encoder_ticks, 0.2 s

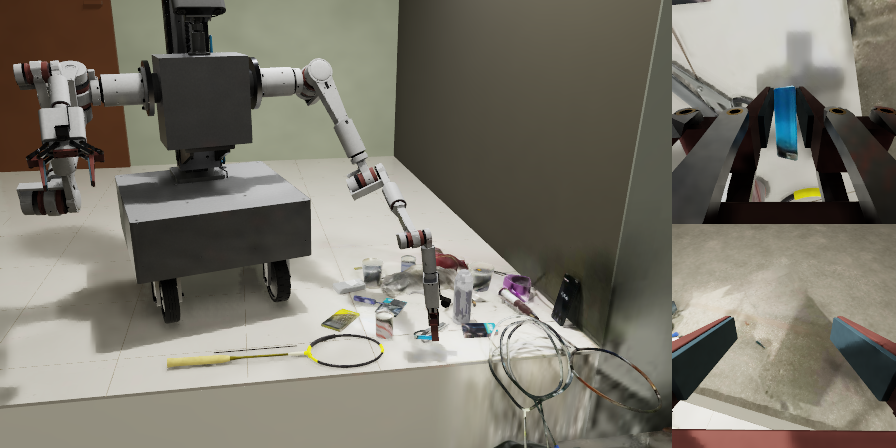R joints 153 -77 -83 -98 11 112 -5, 723 -405 645, 77 -1 -64, -1 -100 1, 78. L joints -117 -73 118 -52 -20 69 -72, 648 531 50, 7 11 -99, 85 -53 0, 20. Torso joints 11. Base. Camera 1968 -369 977, -86 37 -34, 40 92 0
3788,1167,1099,931,2171,3319,1991,78,722,1214,3394,1453,1819,2836,1231,20,11,0,0,2048

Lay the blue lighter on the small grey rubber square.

3788,1167,1099,931,2171,3319,1991,78,723,1215,3393,1448,1819,2839,1231,4,11,0,0,2048
